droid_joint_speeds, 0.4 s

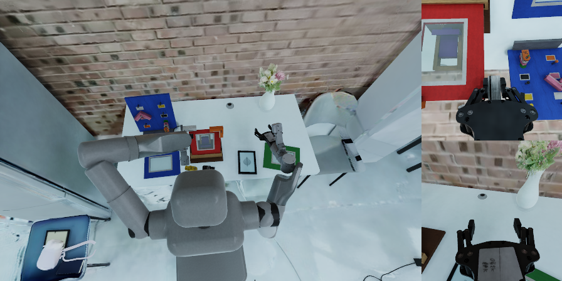R joints -5 14 32 -124 3 49 44, 465 -343 220, 94 21 -28, 22 -98 1, 70. L joints -130 26 124 -114 9 -3 -59, 451 76 225, 54 0 -84, 0 100 0, 22. Camera -121 -28 1220, 47 -2 -88, -7 -100 -1

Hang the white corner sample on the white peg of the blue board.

[0.00, 0.00, 0.00, 0.00, 0.00, 0.00, 0.00, 0.00, -0.15, 0.18, 0.34, 0.20, 0.44, -0.66, -0.04, 1.00]
